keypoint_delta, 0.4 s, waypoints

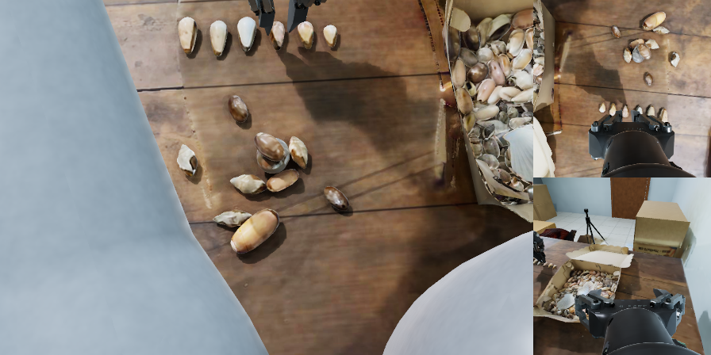R 511 684 335, -27 60 75, 93 -2 36, 103. L 72 818 443, 0 100 -1, -99 0 -17, 19. Camera 850, 7 94 33, 100 -7 0

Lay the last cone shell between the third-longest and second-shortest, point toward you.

L496433526450501494552500511
